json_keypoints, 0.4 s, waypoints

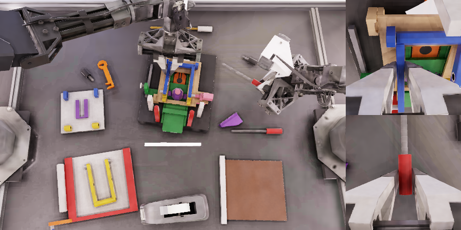R 137 -232 71, 29 38 -88, 81 -58 2, 13. L 187 11 67, -29 3 -96, -15 -99 1, 8. Camera -161 14 798, 30 -2 -96, -1 -100 1
{"right": {"points": [101.6, -277.5, 176.7, 123.7, -222.5, 71.1, 150.2, -241.5, 71.7]}, "left": {"points": [221.1, 7.5, 181.8, 184.6, -2.3, 67.1, 188.7, 25.2, 66.8]}}

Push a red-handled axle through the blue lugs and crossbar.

{"right": {"points": [125.0, -272.9, 182.4, 144.5, -215.5, 78.4, 162.1, -225.1, 78.3]}, "left": {"points": [222.4, 8.4, 187.4, 187.3, 1.7, 72.4, 190.2, 21.4, 72.0]}}
